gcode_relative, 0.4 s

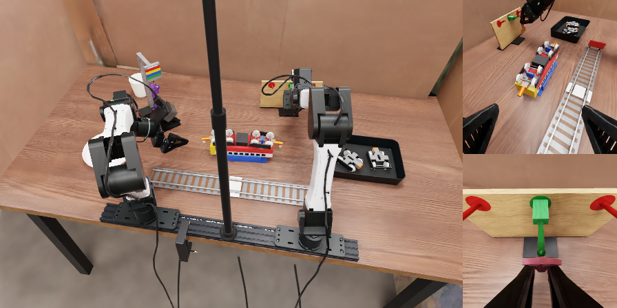R 532 -167 116, 76 10 -64, 13 -99 0, 13. L 218 184 194, 46 -76 -45, -86 -51 -1, 89. Camera -472 -96 919, 65 11 -75, 17 -99 0

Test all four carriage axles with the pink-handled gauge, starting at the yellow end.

T1 G91 G1 X-0.1 Y0.0 Z0.7 A0.0 B0.0 C0.0 S0.0
T2 G91 G1 X0.0 Y0.0 Z0.0 A0.0 B0.0 C0.0 S89.3
